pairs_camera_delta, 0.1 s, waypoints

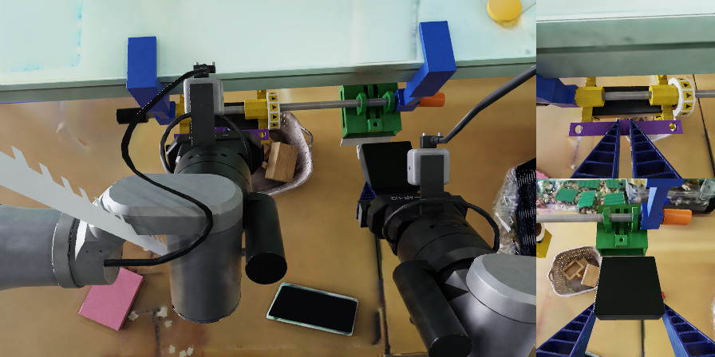R 190 10 607, -3 -48 88, 100 -5 1, 77. L -72 -71 599, -6 -51 86, 100 -6 3, 14. Camera 924, 0 -24 -97

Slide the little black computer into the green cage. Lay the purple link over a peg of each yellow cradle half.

R: position x=-1 y=-2 z=-1 rotation rx=-0.1 ry=+0.0 rz=-0.4 grip=-41 | L: position x=-1 y=+0 z=+0 rotation rx=+0.3 ry=-0.1 rz=-0.2 grip=-14
